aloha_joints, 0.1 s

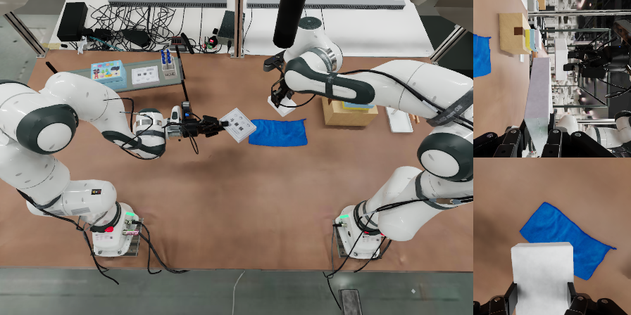R joints 61 -1 -22 -115 2 115 2, 421 -175 311, -3 2 -100, 60 -80 -4, 59. L joints 4 6 -39 -150 -126 109 74, 331 55 264, 9 -100 0, 0 0 100, 25. Camera -204 25 1159, 40 -2 -91, 1 -100 2
[0.063, 0.113, -0.683, -2.625, -2.203, 1.902, 1.287, 0.28, 1.069, -0.022, -0.389, -2.015, 0.031, 2.001, 0.031, 0.66]

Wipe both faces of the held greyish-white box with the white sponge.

[0.063, 0.113, -0.683, -2.624, -2.203, 1.902, 1.287, 0.00, 1.107, -0.045, -0.332, -1.952, -0.017, 1.920, 0.126, 0.22]
